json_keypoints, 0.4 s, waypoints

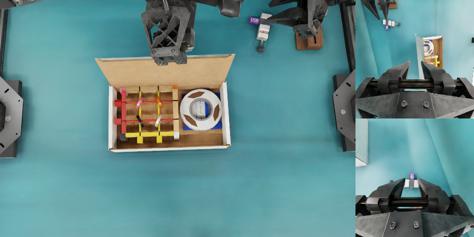R 237 -231 73, 13 75 -64, 98 -18 -1, 33. L 84 -17 256, -3 -34 -94, -100 8 0, 29. Camera -166 4 766, 21 0 -98, -2 -100 0
{"right": {"points": [221.2, -320.8, 150.2, 211.2, -225.6, 73.0, 263.5, -235.4, 72.5]}, "left": {"points": [88.1, 24.1, 368.7, 59.6, -15.0, 256.1, 108.7, -19.2, 255.9]}}

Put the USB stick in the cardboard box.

{"right": {"points": [221.3, -320.7, 150.3, 211.6, -225.6, 73.2, 263.3, -235.3, 72.6]}, "left": {"points": [192.2, -43.0, 263.6, 159.1, -97.0, 158.7, 208.5, -103.5, 158.3]}}
